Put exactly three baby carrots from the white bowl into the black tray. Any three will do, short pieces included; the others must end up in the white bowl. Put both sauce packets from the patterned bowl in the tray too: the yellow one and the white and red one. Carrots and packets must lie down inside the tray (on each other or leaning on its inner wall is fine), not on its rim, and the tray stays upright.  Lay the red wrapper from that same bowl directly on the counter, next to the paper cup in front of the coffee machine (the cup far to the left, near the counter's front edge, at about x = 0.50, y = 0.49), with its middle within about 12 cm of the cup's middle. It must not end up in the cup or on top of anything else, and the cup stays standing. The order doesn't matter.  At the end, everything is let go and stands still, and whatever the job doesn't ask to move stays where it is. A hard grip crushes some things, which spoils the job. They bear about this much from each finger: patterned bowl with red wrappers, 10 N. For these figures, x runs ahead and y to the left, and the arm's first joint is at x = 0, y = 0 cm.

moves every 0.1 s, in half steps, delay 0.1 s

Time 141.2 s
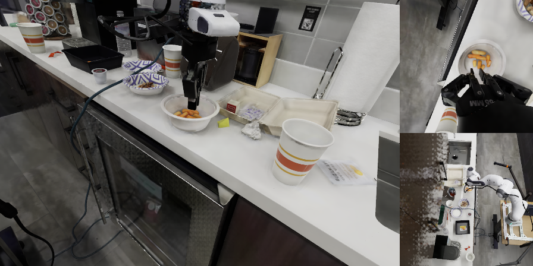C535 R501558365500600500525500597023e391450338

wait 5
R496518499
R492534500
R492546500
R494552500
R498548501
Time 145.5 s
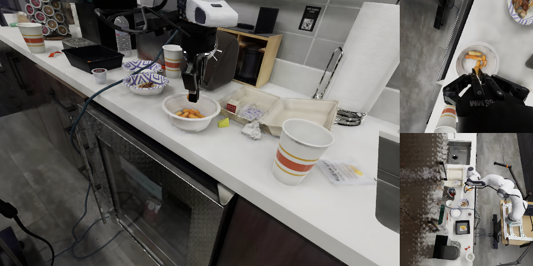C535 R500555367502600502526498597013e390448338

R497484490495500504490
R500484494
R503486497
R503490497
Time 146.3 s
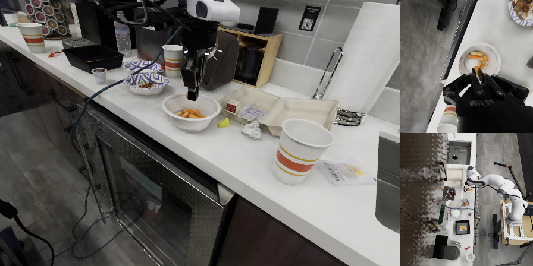C535 R500553365500600499526501597013e389448338

hold
R479502521500496500490
R459502544500492500490
R457502544500492500490
R443500555502490499490
R436498557502490499490
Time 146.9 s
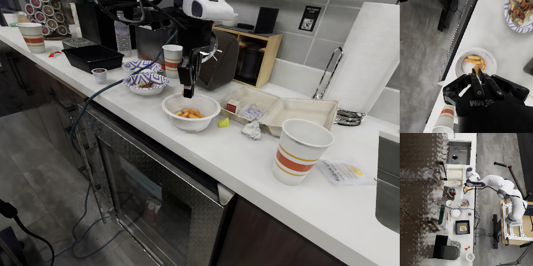C535 R496553370499600499523502597013e388447340

R429498563503488497490
R442498551503490497490
R441500553503490495490
R439500556503490495490
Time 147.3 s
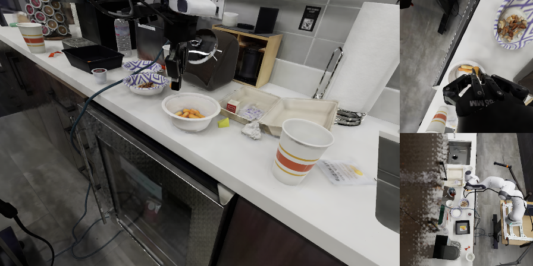C535 R487553379497600498517502598013e383444341

R435502563505488494490
R445502554505490494490
R444502556504490493490
R442500557504490493490
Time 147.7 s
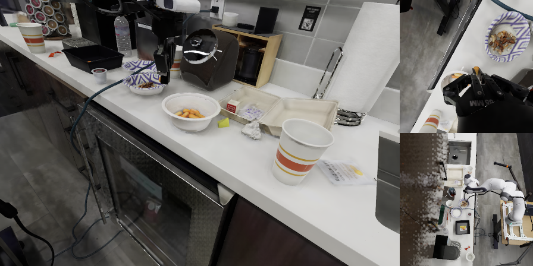C535 R478553389497600498512502599013e379441343

R435500563505488494490
R447500553503490495490
R445500554503490495490
R444500558505490494490
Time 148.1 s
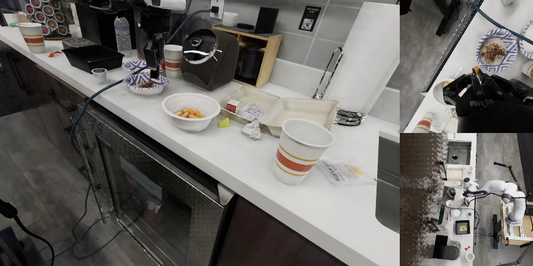C535 R470553396497600498507502600013e375439344

R438502565505490494490
R448502555505492494490
R446500556505490494490
R444500558505490494490
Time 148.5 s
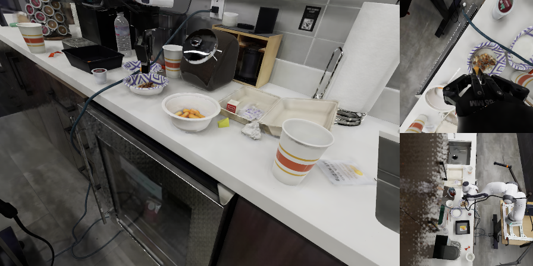C535 R461553405497600498502502600013e372438345

R440500564505488494490
R450500555505490494490
R448500557505490494490
R445500560505490494490
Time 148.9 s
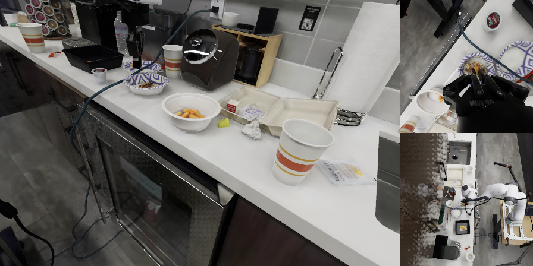C535 R452553414497600497496502600013e369437347

R440502566505488494490
R450502555505490494490
R448502557505490494490
R447500560505490494490
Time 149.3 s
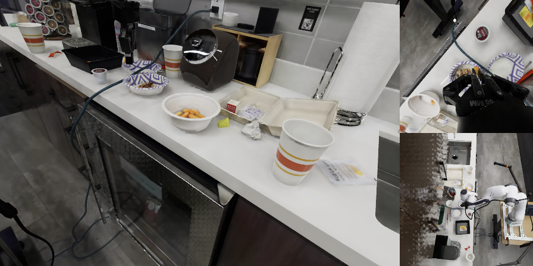C535 R444553422498600497491503600013e367436348

R441500568507488496490
R450500557507490496490
R449500559505490496490
R447500560505490496490
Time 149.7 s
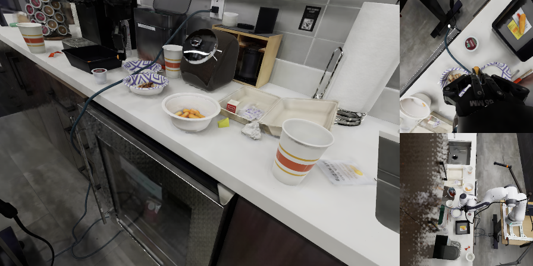C535 R435553431498600497485502599013e365436350

R439500568505490496490
R451502560505492496490
R451502565505490496490
R451502567505490496490
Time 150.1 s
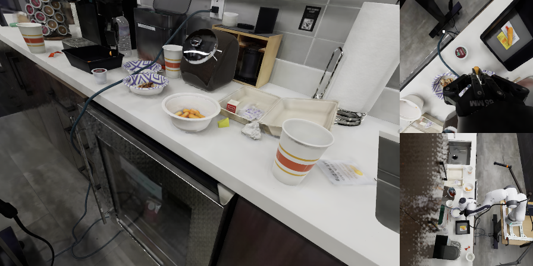C535 R426553438499600497481503598013e363436352

R446502577506488498490
R456504570506490498490
R455506572506490498490
R454508576504490499490
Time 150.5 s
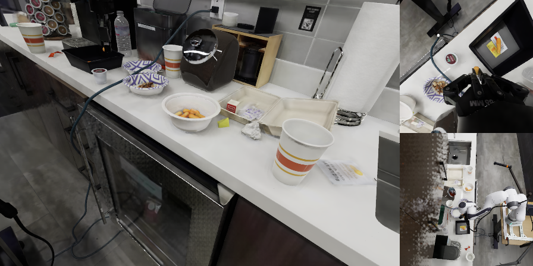C535 R417552446499600498475502597013e361436354

R447510583504488499490
R457510573504490501490
R453510574502490501490
R451510575502490501490
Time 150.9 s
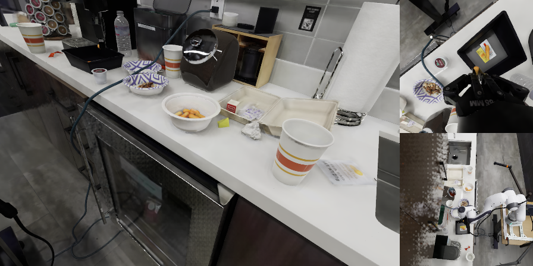C535 R409552455500600499470501595013e360438357

R445508581502490501490
R452508569501492502490
R457530565501492502490
R463548559501494502490
